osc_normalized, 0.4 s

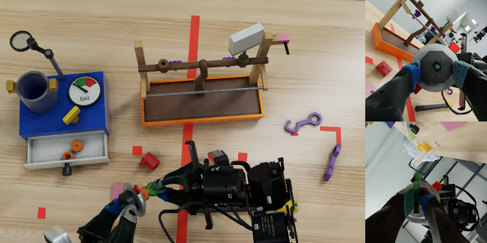R 204 40 117, 1 92 -38, -73 -25 -63, 4. L 165 88 140, 92 -38 10, -32 -60 73, 38. Camera 54 -15 910, 33 2 -94, 6 -100 0

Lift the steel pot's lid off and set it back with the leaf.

[0.000, 0.000, 0.000, 0.000, 0.000, 0.000, 0.53, 0.005, 0.001, 0.005, 0.000, 0.000, 0.000, 1.00]
